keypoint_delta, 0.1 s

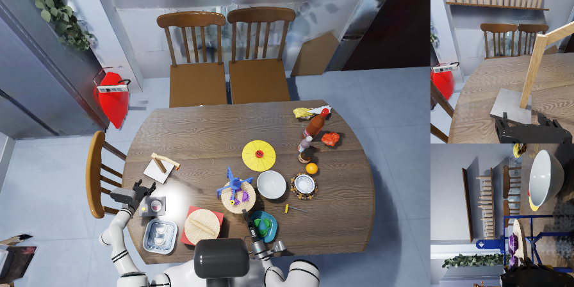R 112 1181 195, -33 0 94, 0 100 0, 7. L -349 1180 328, 18 59 79, 98 -3 -21, 64. Camera 1302, -2 91 41, 100 2 0

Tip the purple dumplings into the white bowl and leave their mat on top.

R511500471501508499502495499
